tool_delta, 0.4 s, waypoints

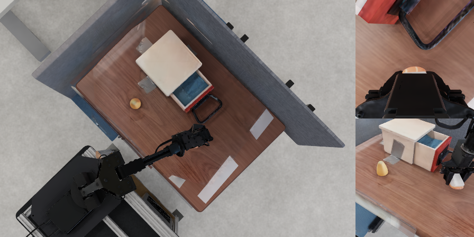R 54 1355 4, -3 100 2, 99 3 -11, 32. Camera 1398, 0 100 4, 100 0 0

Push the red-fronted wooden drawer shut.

R574493427510505553468
